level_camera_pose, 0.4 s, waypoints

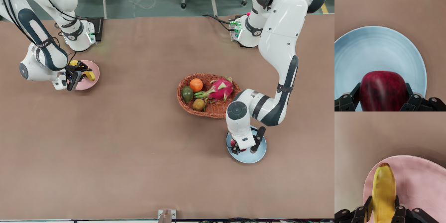R -482 1010 621, 42 79 45, -54 62 -57, 35. L 341 1008 197, 31 94 -17, -48 0 -88, 69. Camera 1045, -2 94 35, 100 2 0
R380752405542579545446562443035 L585752299531594483452500412069

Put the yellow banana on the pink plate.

R380752405542579545446562443058 L585752299530594483452500412083
